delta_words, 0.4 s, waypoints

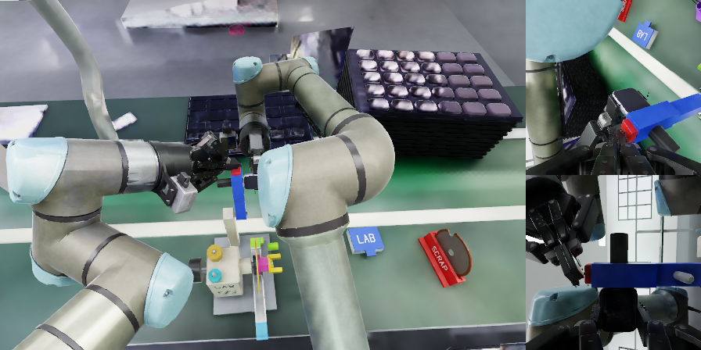R -9 485 320, 7 -26 -96, 2 97 -26, 39. L -61 436 321, 66 59 46, -44 80 -40, 2. Camera 770, 0 83 56, 100 0 0

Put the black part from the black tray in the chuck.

R left 5 tipaway 0 close 39 L close 1
